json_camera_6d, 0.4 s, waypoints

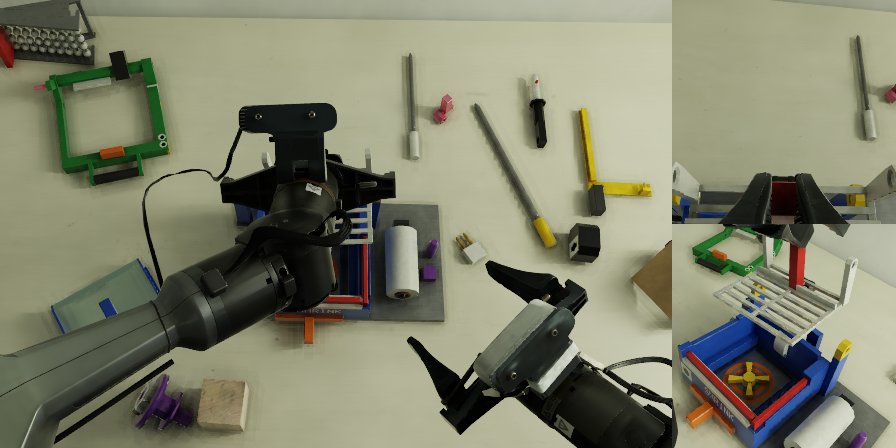R 114 80 639, -59 -47 65, 72 -67 17, 99. L -23 -64 715, 4 -41 91, 100 -3 -6, 12. Camera 849, 4 -42 -91
{"right": {"position": [0.114, 0.080, 0.639], "rotation": [-0.357, -0.576, -0.735, 0.721, -0.670, 0.175], "gripper": 0.099}, "left": {"position": [-0.023, -0.064, 0.715], "rotation": [-0.056, -0.910, -0.412, 0.997, -0.034, -0.063], "gripper": 0.012}}

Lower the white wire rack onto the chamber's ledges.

{"right": {"position": [0.114, 0.080, 0.639], "rotation": [-0.358, -0.577, -0.734, 0.721, -0.670, 0.175], "gripper": 0.099}, "left": {"position": [-0.025, -0.031, 0.755], "rotation": [0.032, -0.934, -0.355, 0.999, 0.025, 0.022], "gripper": 0.000}}
